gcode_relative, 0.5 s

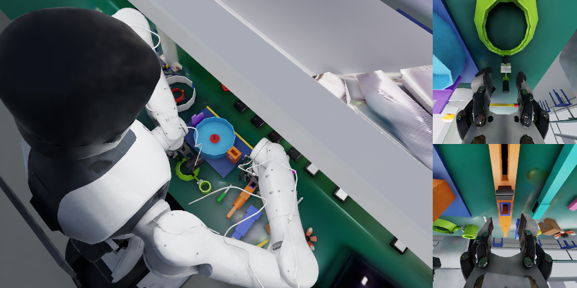R 319 -245 55, -14 -2 -99, 12 -99 1, 56. L 195 59 45, 0 9 -100, -100 3 1, 48. Camera 54 -318 1131, 24 25 -94, 71 -70 0

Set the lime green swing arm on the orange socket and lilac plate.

T1 G91 G1 X0.0 Y0.0 Z0.0 A0.0 B0.0 C0.0 S55.7
T2 G91 G1 X-0.6 Y1.4 Z-14.3 A0.0 B0.0 C0.0 S47.5
